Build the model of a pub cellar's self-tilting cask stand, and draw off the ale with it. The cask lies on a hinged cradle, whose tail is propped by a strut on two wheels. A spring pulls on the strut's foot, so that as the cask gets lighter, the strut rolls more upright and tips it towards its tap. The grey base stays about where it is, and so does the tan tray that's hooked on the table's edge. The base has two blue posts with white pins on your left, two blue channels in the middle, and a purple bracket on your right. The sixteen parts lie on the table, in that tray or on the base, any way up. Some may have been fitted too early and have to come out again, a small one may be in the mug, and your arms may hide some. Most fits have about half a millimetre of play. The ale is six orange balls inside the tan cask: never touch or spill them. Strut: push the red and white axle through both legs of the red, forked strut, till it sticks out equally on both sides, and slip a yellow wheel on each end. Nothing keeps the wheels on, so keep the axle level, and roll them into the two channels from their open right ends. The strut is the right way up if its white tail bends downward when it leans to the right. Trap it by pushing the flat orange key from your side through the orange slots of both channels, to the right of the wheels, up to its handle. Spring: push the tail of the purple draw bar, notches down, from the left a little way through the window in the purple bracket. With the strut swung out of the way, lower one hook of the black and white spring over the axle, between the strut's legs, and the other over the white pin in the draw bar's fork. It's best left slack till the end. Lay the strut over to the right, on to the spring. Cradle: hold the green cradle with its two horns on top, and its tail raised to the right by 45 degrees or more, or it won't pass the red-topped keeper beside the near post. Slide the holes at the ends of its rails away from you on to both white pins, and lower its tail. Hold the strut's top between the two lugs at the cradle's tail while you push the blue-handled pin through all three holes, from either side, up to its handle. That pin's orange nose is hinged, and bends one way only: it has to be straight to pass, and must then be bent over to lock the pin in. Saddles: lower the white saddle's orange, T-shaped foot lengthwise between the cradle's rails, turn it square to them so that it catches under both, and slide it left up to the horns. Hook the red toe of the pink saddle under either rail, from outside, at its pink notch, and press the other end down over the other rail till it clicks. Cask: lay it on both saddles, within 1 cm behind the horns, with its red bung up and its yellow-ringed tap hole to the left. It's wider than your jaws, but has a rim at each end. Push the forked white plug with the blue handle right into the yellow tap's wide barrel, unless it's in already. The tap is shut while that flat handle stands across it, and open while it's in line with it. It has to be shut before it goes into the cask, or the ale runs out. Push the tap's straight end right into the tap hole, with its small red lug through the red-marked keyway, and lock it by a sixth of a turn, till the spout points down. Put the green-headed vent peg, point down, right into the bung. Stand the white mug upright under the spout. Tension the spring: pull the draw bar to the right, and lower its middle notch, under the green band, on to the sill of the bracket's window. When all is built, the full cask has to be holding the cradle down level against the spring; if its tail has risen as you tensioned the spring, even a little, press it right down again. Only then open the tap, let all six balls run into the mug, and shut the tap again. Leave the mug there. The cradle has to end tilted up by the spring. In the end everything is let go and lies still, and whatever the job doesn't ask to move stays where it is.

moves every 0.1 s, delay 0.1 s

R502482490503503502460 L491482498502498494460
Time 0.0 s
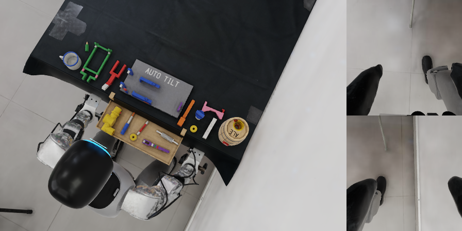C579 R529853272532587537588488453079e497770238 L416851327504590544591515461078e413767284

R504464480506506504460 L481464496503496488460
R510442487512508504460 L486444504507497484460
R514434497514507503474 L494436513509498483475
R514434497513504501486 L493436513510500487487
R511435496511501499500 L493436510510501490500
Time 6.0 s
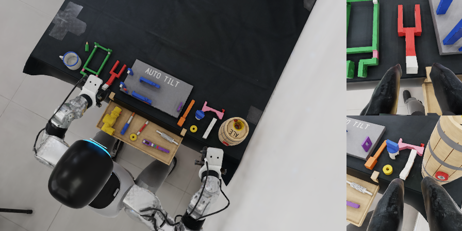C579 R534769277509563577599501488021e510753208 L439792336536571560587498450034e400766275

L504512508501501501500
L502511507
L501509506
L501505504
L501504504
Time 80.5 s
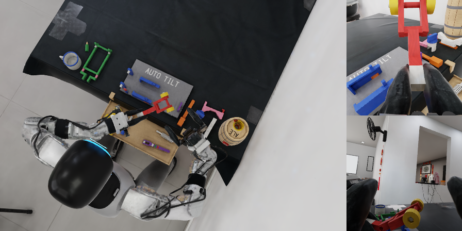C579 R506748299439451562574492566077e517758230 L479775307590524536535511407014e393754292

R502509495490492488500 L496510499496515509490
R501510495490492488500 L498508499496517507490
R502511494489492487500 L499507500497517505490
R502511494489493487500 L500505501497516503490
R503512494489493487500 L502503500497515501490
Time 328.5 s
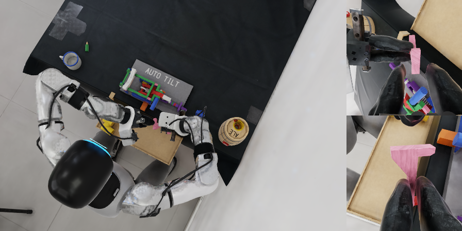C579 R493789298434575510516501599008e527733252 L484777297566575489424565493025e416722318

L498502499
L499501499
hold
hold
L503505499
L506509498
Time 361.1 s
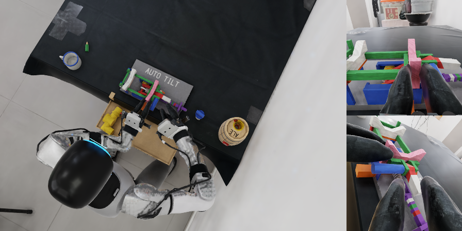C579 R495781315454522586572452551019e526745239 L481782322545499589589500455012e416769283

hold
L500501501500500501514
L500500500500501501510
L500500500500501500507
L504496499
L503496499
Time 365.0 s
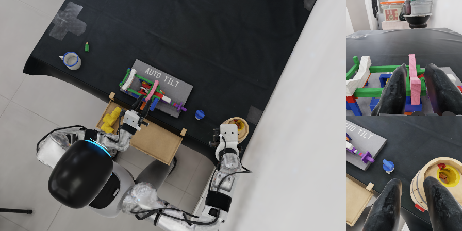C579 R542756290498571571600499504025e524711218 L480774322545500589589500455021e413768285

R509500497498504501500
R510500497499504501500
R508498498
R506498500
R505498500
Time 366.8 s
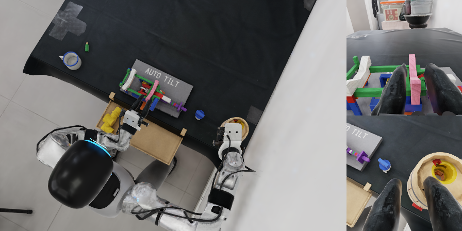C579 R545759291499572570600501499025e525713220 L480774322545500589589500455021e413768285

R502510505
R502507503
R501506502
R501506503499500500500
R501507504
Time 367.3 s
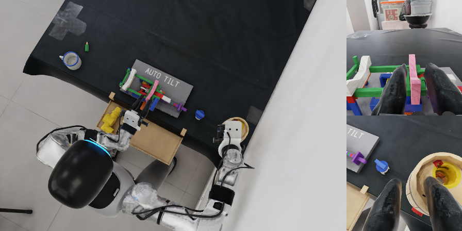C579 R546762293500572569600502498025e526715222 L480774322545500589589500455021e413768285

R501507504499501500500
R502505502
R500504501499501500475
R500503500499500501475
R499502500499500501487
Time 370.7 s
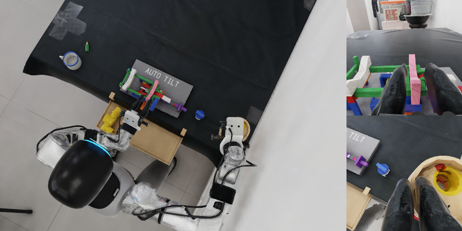C579 R546757294500573568600502498007e527714223 L480774322545500589589500455021e413768285

hold
hold
R488491500500496500494 L489495505
R475482499500492500494 L478490511
R476484499499492500494 L481490510
R469489500499489501494 L482488510
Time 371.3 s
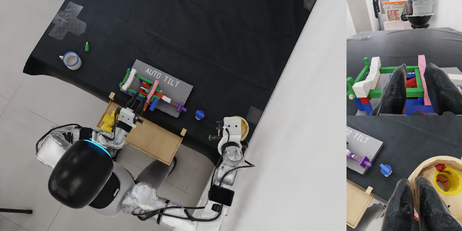C579 R541751294497573569600500504007e526713222 L474772325545500590589502455021e408766287

R464492499499487502494 L478488512
R468494499500489501494 L480490511
R466495500500488501494 L481487511
R462496499500487501494 L477487513
R468496500500489501494 L479488512
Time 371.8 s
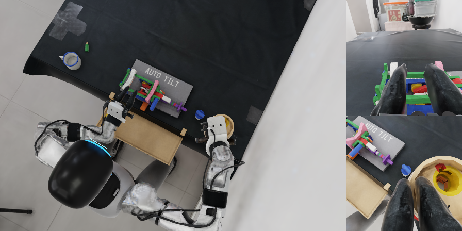C579 R528748293486573567598501520006e524711220 L465768330545500589589502455021e400762289

R466498498499488501494 L491492506
R463500499499487501494 L499495502
R467501499499489501494 L499498501
R466502498499489501494
R463504498499487501494
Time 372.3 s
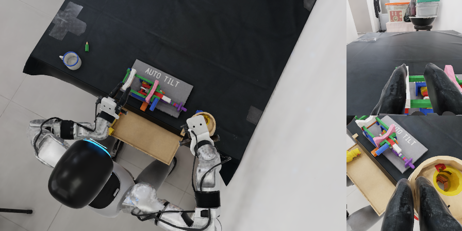C579 R515747292476573564594500535006e524711220 L463766331545500589589500455021e396759289

R467504498499488501494
R466506498499488501494
R464507498499487501494
R467507498499489502494
R467509497498489501494
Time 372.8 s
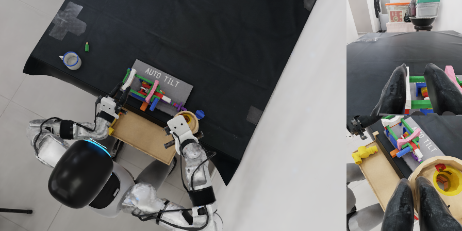C579 R500748292463572558585501553006e526712222 L462766331545500589589500455021e396759289

R466511498499488500495
R469510497498489501494
R469513496498489501495
R467515497499489500495
R469513497498489501495
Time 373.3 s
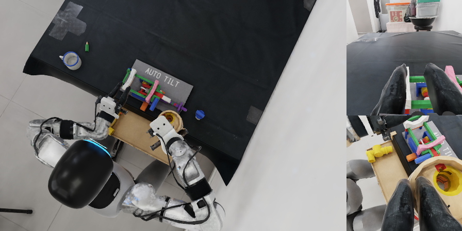C579 R488752291455572553575499566006e528715229 L462766331545500589589500455021e396759289

R470516495498489501495
R472519496498490500495
R473519495498490501495
R480521496498493500495
R489523498499496499495
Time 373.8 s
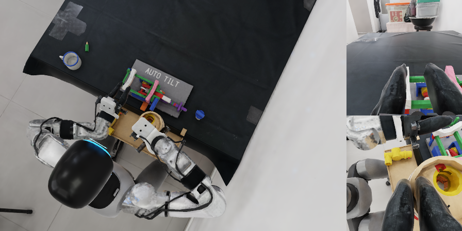C579 R476758290447572545566501575006e530720238 L462766331545500589589500455021e396759289

R488523497499495500495
R492517497499497500495
R494514498
R496513498
R496514497
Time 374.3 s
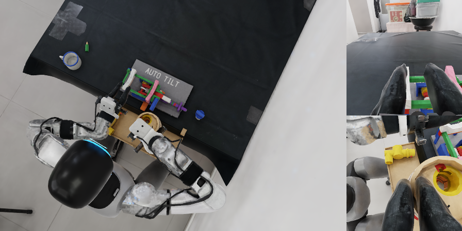C579 R474764290446572544564501577006e530725240 L462766331545500589589500455021e396759289

R497512497
R497510497
R497509497
R496509496
R495509496
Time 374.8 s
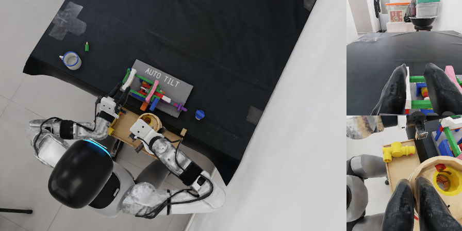C579 R474767291447572544564500577006e530727240 L462766331545500589589500455021e396759289

R495508496
R495506497
R496505497
R496504496
R496503496
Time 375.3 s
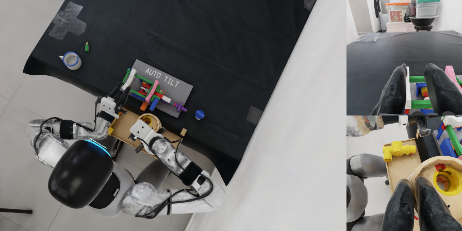C579 R474769291446572544564501577006e530728240 L462766331545500589589500455021e396759289

R496503496
R496503496
R497503497
R498502498
R499501498
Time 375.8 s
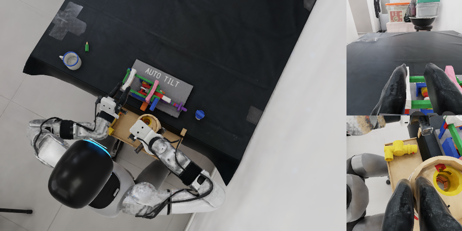C579 R474769290446572543563502577006e530728241 L462766331545500589589500455021e396759289

hold
hold
hold
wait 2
R500503500
R500506501500500499495
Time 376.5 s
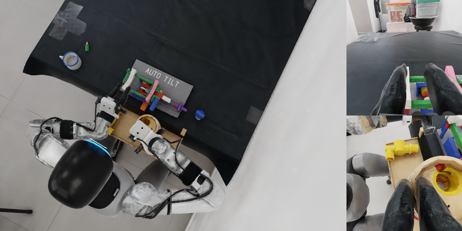C579 R473770290445572543563502578006e530729241 L462766331545500589589500455021e396759289

R500505501
R500505501
R501506501
R500506501
R500506502
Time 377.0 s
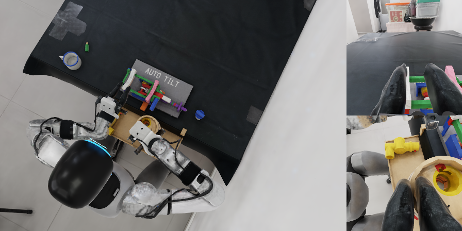C579 R473772289446573542563502578006e530730241 L462766331545500589589500455021e396759289

R500506502
R500506501
R500503501
hold
hold
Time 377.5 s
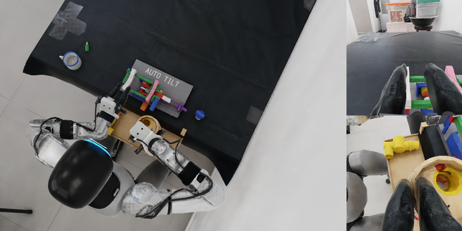C579 R473774290446573542563501578006e530731241 L462766331545500589589500455021e396759289

hold
R500500500500500500514
R500500500500500500512
R500501499500500500509
R501502499
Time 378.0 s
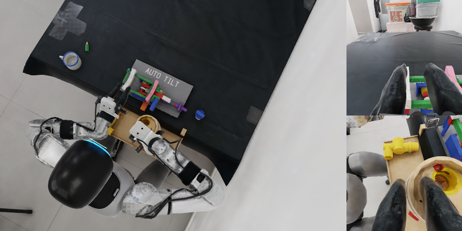C579 R473774290446572543563501578017e530731241 L462766331545500589589500455021e396759289

hold
hold
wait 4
R505490495 L499494492503506499505
R510480492 L498488484506511497505
R517476487 L499485479509516495500
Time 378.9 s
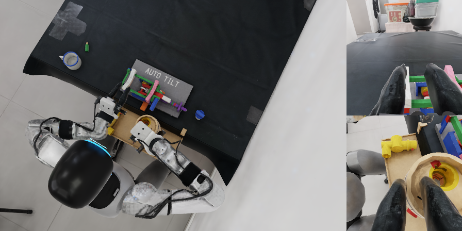C579 R476772289448573544564499577017e529728237 L461765329549498587587501451025e394757289

R518479485 L502486479510517493500
R524487484 L503489482510518494500
R527492484502497501500 L503491483510517495500
R531496484502498500500 L502493484510517496500
R533496486503498500500 L502494484510517496500
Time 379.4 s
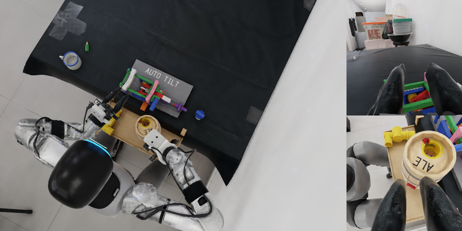C579 R488767281447574543564501577017e526716223 L462760322568481571572503431025e389753289

R533497485502498501500 L501495485511517496500
R534497484 L501495485511517497500
R535498483 L502495485512517497500
R536499483 L502496485512517498500
R524499489 L502497486512517498500
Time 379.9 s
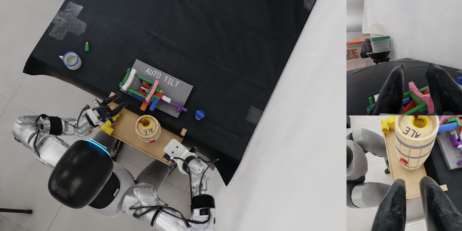C579 R503766274446572543563501578017e521708216 L463757316582467547553513416025e389751291

R512500495 L501498487512516499500
R503500498 L500498487512516499500
R502500499 L500498487512515500500
R503500499 L501499488512515500500
R503500499 L501499489512515500500
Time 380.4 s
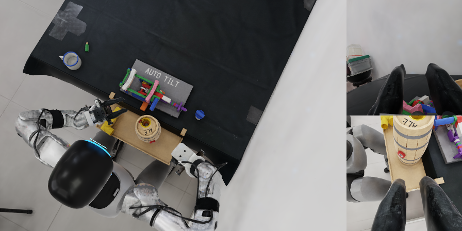C579 R505766273445572543562500578017e520707216 L464755310589459519532529410025e391750295

R502500500 L501500489513515500500
L501500489513514500500
L501500489513514500500
L501500490513514501500
L502500491514513501500
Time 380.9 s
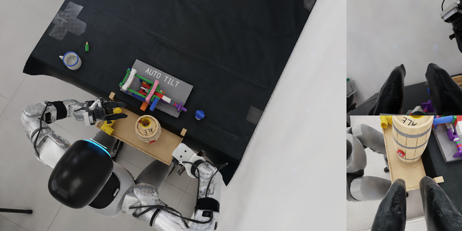C579 R506767273446572543563500578017e520707216 L465754304590457489511547413025e395750299

L502500491514513501500
L502501492514512501500
L502500492514512501500
L502501493515512502500
L502500493515511502500
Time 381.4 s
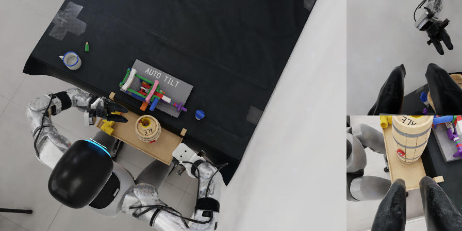C579 R506767273446572543563500578017e520707216 L466753299585464462494566425025e399748304

L502501494515511502500
L502501494515510501500
L502500498510506501500
L503500498509505500500
L503499499510505500500
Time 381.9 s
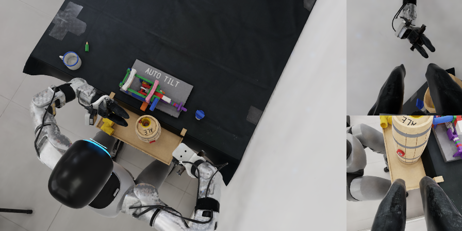C579 R506767273446572543563500578017e520707216 L467754296579475444482578440025e403746308

L503499499511506500500
L503499499511505501500
L504498499512505501500
L504499499511505501500
L503499501507503500500
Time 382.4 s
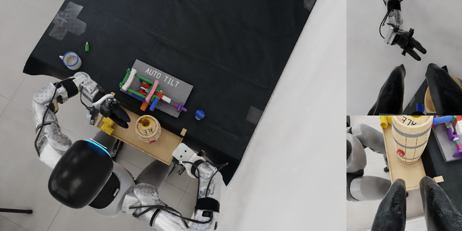C579 R506767273446572543563500578017e520707216 L467754293572487432475586457025e405744310

L502499503503500500500
L502498504
L503497504
L503497505
L503497505
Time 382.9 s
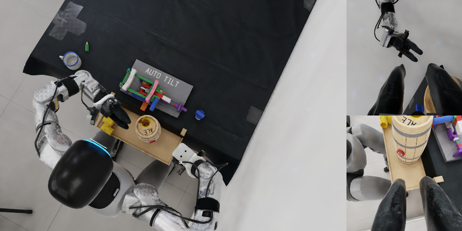C579 R506767273446572543563500578017e520707216 L467754293571489430473587459025e405743311

L502497505
L502497503
L501498502
hold
hold
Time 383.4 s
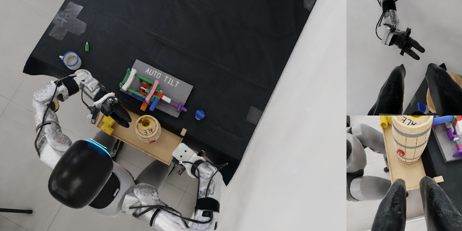C579 R506767273446572543563500578017e520707216 L468754294572489431474587459025e406742311

L501500497506504500500
L502501494512507501500
L502502492517509502500
L502505491518510503500
L502506492518509503500
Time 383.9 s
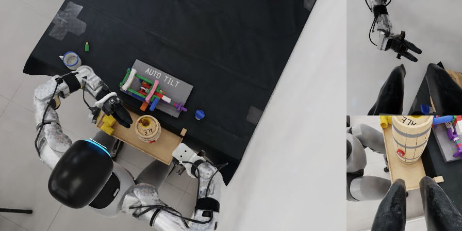C579 R506767273446572543563500578017e520707216 L469753292566502424471593477025e407739313

L503506492517509503500
L502506492518508503500
L503505493518508503500
L503506493519507503500
L503506493519507503500
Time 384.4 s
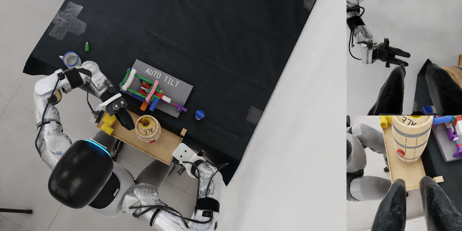C579 R506767273446572543563500578017e520707216 L470754289555525420466594506025e410733316

L503506494519507502500
L504506495519506502500
L504506495519506502500
L504506495519505502500
L504506496519505502500
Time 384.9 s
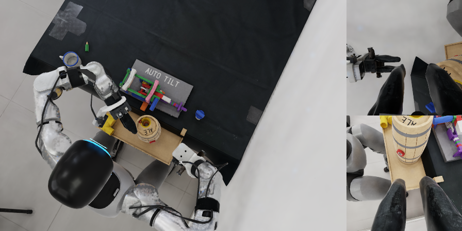C579 R506767273446572543563500578017e520707216 L472756287546549426465587536025e412727317

L505505496519504502500
L505505497519504501500
L505505496519503501500
L505505497519503501500
L506505498520503501500
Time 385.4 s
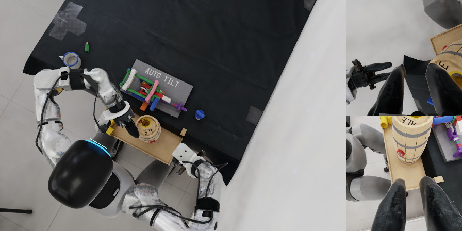C579 R506767273446572543563500578017e520707216 L473758285540570441467571562025e415722318

L507505498519503500500
L507505497519503500500
L507506498519502500500
L507507499520501500500
L508507500521501499500
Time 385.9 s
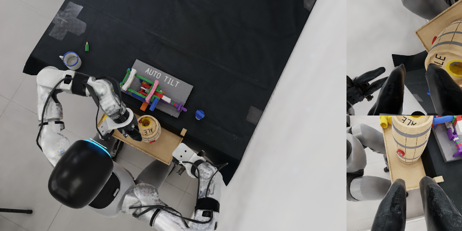C579 R506767273446572543563500578017e520707216 L476760284537585461469550581025e419718319

L508507501521501499500
L509507502521500498500
L509507503521500498500
L510507504521500497500
L510507505521499497500
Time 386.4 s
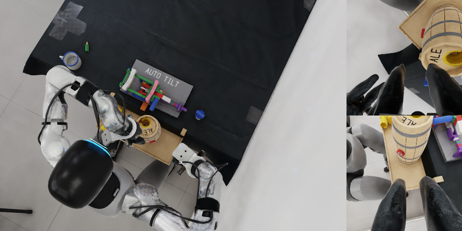C579 R506767273446572543563500578017e520707216 L478763284537592487472524593025e427716318

L508505504514499497500
L507504505510499498500
L507504506508499498500
L508504505508500498500
L507504505507500497500
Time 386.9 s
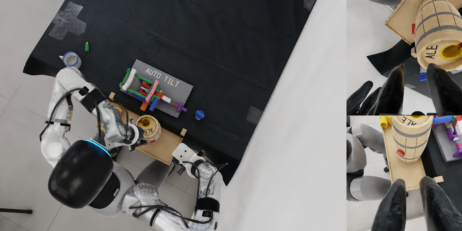C579 R506767273446572543563500578017e520707216 L480765285537593502471510595025e432716318

L507503505507500497500
L507503505507500497500
L506503503506500498500
L506501503504500498500
L505500502502500498500
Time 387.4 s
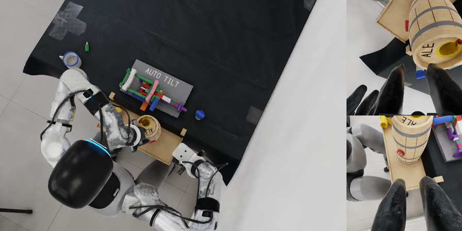C579 R506767273446572543563500578017e520707216 L481767286538592509471503596025e435716317

L504499502
L504499501
L504499501
L504499501
L503499501
L502499500
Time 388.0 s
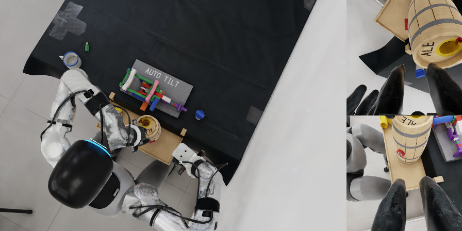C579 R506767273446572543563500578017e520707216 L481767286539592510471502596025e435717317

hold
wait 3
L503507501500499499500
L505512502501498499500
L504514503
L503512503
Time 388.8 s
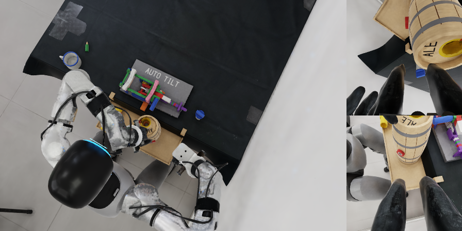C579 R506767273446572543563500578017e520707216 L483770286540591511470502595025e436719317

L502511502500498500500
L502510501
L502508501
L501506501
L501506500500499501500
